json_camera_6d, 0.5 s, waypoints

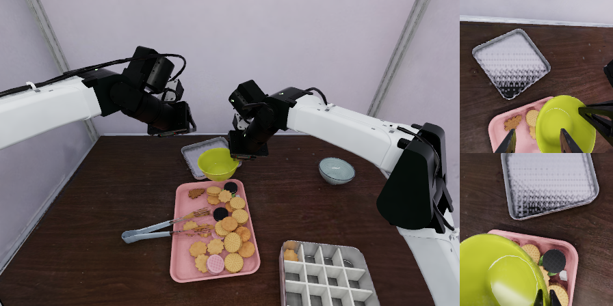R 19 12 650, -35 43 83, 93 6 36, 6. L -113 -63 596, 36 18 91, 93 -11 -35, 39. Camera 575, 0 -78 -63
{"right": {"position": [0.019, 0.012, 0.650], "rotation": [-0.103, -0.899, 0.426, 0.931, 0.063, 0.359], "gripper": 0.006}, "left": {"position": [-0.113, -0.063, 0.596], "rotation": [-0.035, -0.978, 0.203, 0.931, -0.106, -0.349], "gripper": 0.039}}

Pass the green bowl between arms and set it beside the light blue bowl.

{"right": {"position": [0.101, -0.008, 0.643], "rotation": [0.044, -0.917, 0.396, 0.951, 0.161, 0.265], "gripper": 0.000}, "left": {"position": [-0.148, -0.081, 0.550], "rotation": [-0.013, -0.976, 0.218, 0.929, -0.093, -0.358], "gripper": 0.040}}
